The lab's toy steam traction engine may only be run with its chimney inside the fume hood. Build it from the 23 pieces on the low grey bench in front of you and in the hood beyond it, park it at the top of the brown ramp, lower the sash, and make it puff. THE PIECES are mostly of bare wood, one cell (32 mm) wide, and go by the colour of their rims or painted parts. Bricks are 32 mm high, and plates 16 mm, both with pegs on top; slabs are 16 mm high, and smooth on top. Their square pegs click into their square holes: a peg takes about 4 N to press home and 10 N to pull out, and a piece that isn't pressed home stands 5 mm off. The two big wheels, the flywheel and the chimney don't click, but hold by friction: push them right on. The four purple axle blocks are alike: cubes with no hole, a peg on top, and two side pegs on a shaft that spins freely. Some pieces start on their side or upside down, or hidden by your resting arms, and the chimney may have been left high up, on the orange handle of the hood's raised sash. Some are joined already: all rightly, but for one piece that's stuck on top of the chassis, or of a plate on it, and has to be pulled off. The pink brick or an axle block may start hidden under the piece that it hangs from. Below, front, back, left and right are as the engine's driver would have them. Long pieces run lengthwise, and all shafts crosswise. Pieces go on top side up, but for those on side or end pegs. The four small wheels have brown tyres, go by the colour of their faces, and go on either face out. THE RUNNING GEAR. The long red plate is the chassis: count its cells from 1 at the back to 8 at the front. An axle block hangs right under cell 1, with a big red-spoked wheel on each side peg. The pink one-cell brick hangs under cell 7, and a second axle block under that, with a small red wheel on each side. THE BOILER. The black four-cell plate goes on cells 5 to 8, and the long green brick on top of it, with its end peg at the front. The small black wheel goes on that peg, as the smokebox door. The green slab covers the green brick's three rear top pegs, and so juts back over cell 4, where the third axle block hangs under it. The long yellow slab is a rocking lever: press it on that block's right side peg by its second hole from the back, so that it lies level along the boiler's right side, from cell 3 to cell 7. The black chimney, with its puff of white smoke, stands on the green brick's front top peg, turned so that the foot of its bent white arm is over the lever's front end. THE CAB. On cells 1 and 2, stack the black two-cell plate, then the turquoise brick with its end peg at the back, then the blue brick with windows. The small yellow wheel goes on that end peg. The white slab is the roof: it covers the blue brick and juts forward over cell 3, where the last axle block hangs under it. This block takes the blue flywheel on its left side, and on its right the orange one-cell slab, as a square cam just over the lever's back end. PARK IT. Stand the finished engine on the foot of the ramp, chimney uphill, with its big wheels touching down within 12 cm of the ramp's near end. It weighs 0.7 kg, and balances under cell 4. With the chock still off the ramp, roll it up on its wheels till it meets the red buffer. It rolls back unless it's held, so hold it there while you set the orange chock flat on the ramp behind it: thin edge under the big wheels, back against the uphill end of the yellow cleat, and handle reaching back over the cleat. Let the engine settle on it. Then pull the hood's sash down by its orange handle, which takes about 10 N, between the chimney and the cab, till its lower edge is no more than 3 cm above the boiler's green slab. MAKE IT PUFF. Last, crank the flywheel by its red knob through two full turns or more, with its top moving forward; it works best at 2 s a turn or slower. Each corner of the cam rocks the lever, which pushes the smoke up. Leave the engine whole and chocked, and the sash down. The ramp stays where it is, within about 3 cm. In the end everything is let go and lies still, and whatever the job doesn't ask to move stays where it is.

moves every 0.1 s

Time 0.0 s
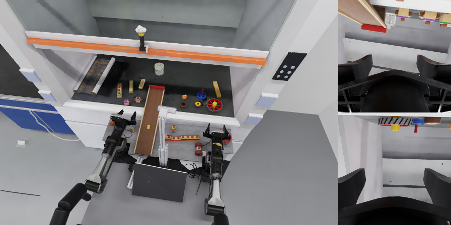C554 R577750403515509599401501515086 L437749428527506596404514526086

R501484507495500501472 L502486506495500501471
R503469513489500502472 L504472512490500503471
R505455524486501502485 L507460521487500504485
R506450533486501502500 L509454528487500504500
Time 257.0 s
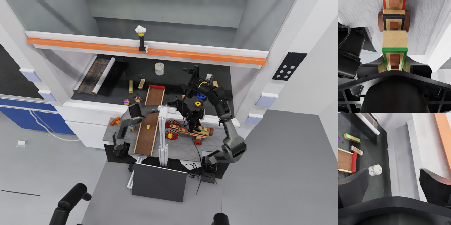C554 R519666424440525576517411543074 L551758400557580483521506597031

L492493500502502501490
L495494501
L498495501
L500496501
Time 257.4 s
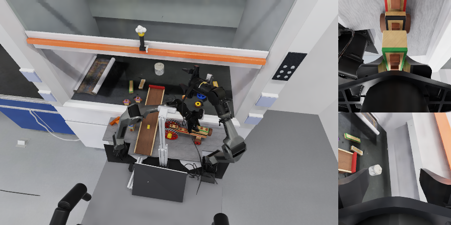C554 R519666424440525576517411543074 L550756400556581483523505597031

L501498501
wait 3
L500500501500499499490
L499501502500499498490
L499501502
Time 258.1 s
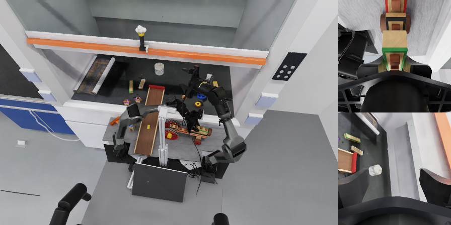C554 R519666424440525576517411543074 L549757400556581483523504597031

hold
L502500501
L502502500
L502503500
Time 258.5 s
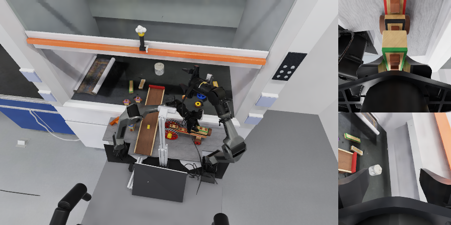C554 R519666424440525576517411543074 L549757400556581483523504597031

L502503500
L502504500
L501505500
L501507499
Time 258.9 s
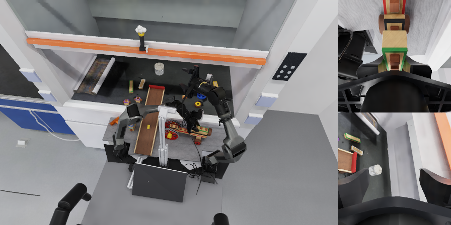C554 R519666424440525576517411543074 L549757400557580484523503597031

L501507499
L500507499
L500507500
L499507500
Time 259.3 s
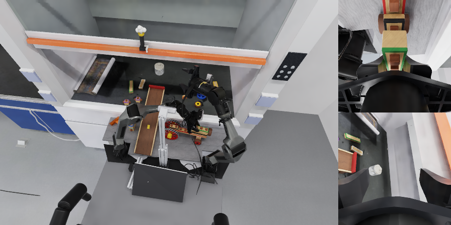C554 R519666424440525576517411543074 L549758400558580484523503597031

L499506499
L499506499
L499506500
L500505500
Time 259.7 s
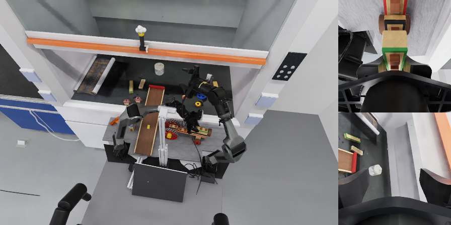C554 R519666424440525576517411543074 L549759400558580483523504597031

L501502500
L501502500
hold
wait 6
L496513500499501503490
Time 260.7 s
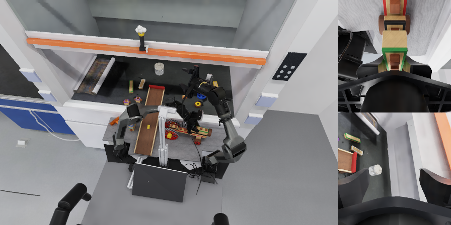C554 R519666424440525576517411543074 L549759400558580483523504597031

L492525499499501505490
L488534497498502508490
L483541496498502512490
L479546495498503515490
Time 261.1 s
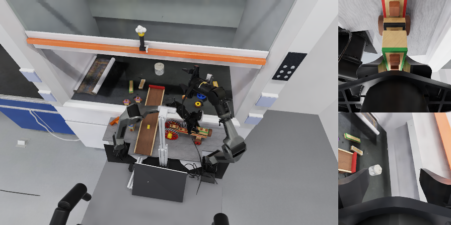C554 R519666424440525576517411543074 L550760400559579483523504597031

L475553494497503517490
L476551494497503517490
L476550494497504516490
L481539496498503513490
L486528497499502509490
L490518498499501506490
L494508500499500503490
L496503501499500501490
L498498501500499500490
L497499501
L497500501
L497499501
L497499501
L497500501
L497500501
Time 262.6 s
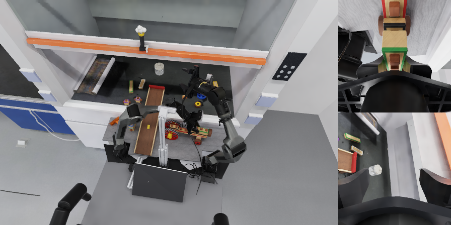C554 R519666424440525576517411543074 L550760400559579483523504597031

L498500501
L498500501
hold
hold
hold
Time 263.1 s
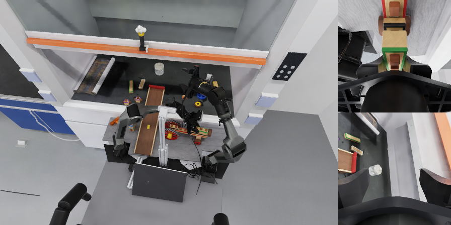C554 R519666424440525576517411543074 L550760400559579483522504597031

L499500500500500500522
L499500500500500500522
L500499500500501500515
L502496499
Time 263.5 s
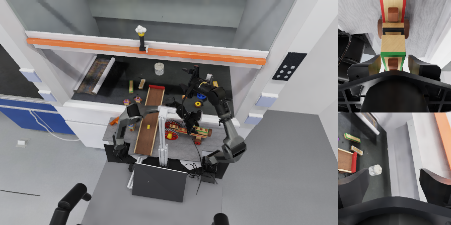C554 R519666424440525576517411543074 L548761401558580484522504597052

L502495498
L503495498
L503496498
R499481502504500502460 L501487498
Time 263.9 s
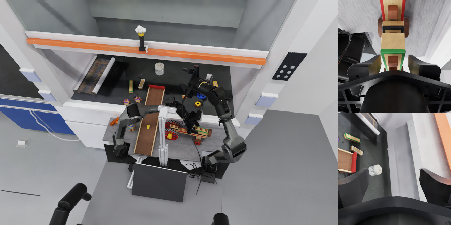C554 R519665424440525576517411542066 L549760401558579483522504597052

R497462504509500505460 L500477498
R497443505514500506460 L502461500501500497500
R498436506517500505461 L504449503502500494500
R500458506514500499474 L507447506503499492500
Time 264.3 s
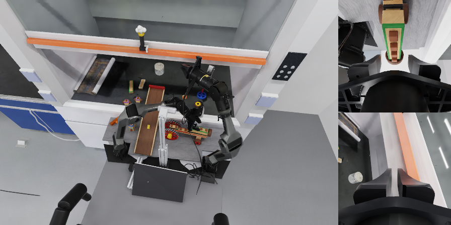C554 R518647425439508579523407528004 L551748401561577483524502597052

R501484505511500492493 L509451508504499490500
R502503506507501487500 L511455509504499490500
R502506506505501489500 L509468508503499492500
R504515507503501487500 L508468513503497492500
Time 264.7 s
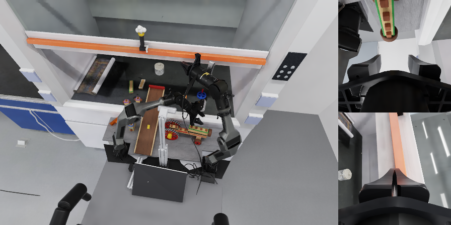C554 R518646426439507579514403519000 L554734403569571486524496597052

R505523507502501484500 L509468520503495491500
R505526506502501483500 L509469522503495491500
R506525502502500484500 L504479531502493493500
R508522499502500484500 L499489538501491496500
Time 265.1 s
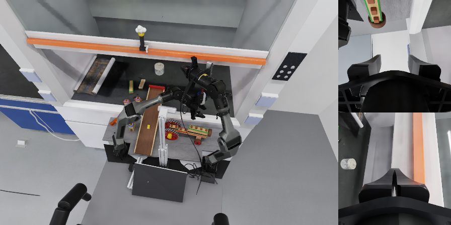C554 R518655429441516579497402518000 L555725410575566492519491598052

R509522498503500484500 L496495545501490497500
R507516497502500488500 L498496535501492498500
R508517498502500487500 L495498535501492498500
R509519498502499486500 L492498538500491498500
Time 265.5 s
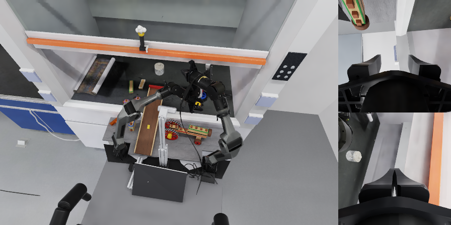C554 R519661429442523578483403516000 L552724422576565499510491599052

R509523497502499484500 L490499542500490499500
R508518497501499488500 L492499534500491499500
R508518496501499488500 L491499534500492498500
R509520496501498486500 L489499537501491498500
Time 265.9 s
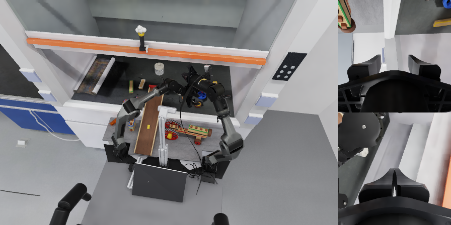C554 R520668429444530577470406515000 L548724433576565505501491600052

R509524496501498484500 L487499541501490498500
R508519496501498488500 L490499533501492498500
R509520496501498488500 L489499533501491498500
R509522495501497486500 L486499536501491498500
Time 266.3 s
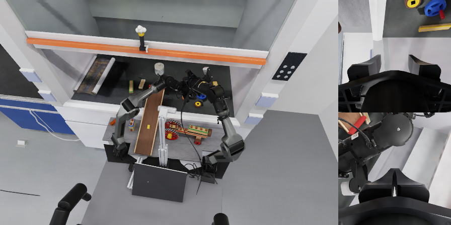C554 R522675429446537576456411512000 L543724444575565512492491599052

R510525495501496484500 L483499541501490498500
R508518496500498488500 L487499532501492499500
R509523494500497487500 L486499532501492498500
R511528493500496484500 L484499533501491498500
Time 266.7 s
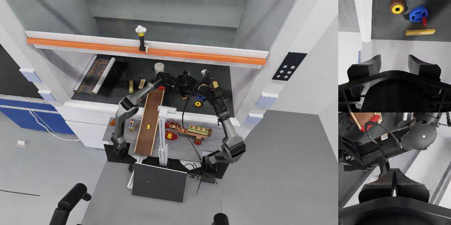C554 R524682428449544574444418510000 L537723454574565518484491598052

R510527493500495485500 L486500530501492499500
R512531492500494482500 L483499532501491498500
R513537490499493480500 L482499533501491498500
R510528492499495485500 L487500525501493499500
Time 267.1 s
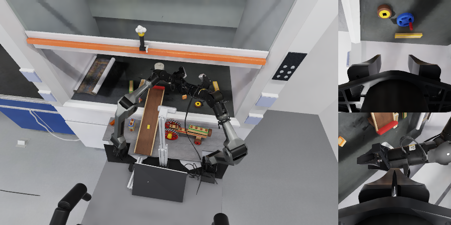C554 R526693425452552571429429504000 L530723463572565524476491597052

R512530491498494484500 L494499516501496499500
R514534489498493482500 L500499508501498499500
R512529490498494485500 L503500505
R512532489497493484500 L503500505
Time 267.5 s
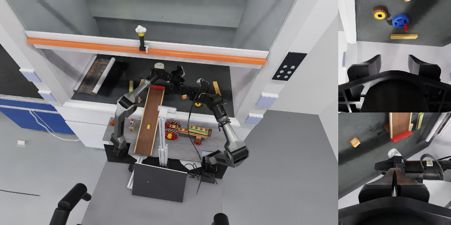C554 R529702423456560567419442499000 L529723465572565525474491596052

R514536488497492483500 L503500505
R512530489497493486500 L502499504
R513532487497492485500 L502498504
R514536485496491483500 L501498503
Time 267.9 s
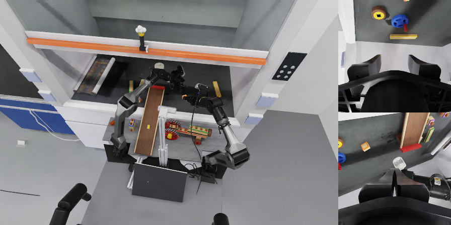C554 R532711420460566563411455491000 L529724466572565526474491596052

R512531486496492486500 L501499502
R513533485495491485500
R515537483495490484500
R513532484495491486500
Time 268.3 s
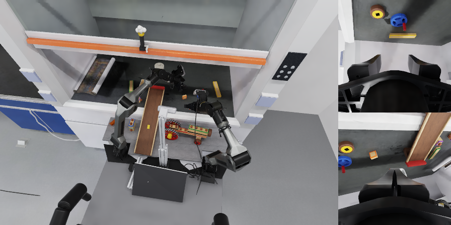C554 R535721416464573558407469481000 L529723466572564527473490596052

R514534482494490486500
R515537480493489485500
R513533482493491487500
R513535480493490487500
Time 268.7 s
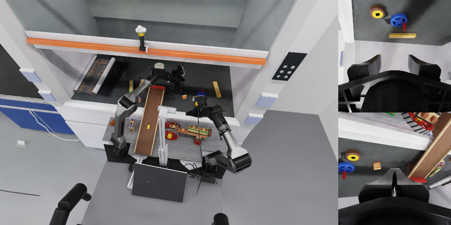C554 R539730411468579552406481471000 L529723466572564527473490596052

R514536479493490486500
R514534480492490487500
R512531482492492489500
R510527483492493491500
